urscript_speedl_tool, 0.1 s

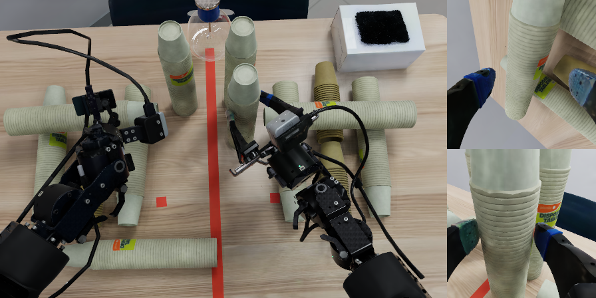R 33 641 283, -59 2 81, 81 0 59, 51. L -205 701 271, -24 78 58, 19 62 -76, 71. Camera 818, 0 95 31, 100 0 0

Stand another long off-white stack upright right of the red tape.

speedl(in_tool([-0.014, 0.009, -0.004, 0.00, 0.00, 0.00]), a=5) # right
rq_move(147) # right
speedl(in_tool([-0.015, 0.006, 0.010, 0.03, -0.20, 0.25]), a=5) # left
rq_move(66) # left
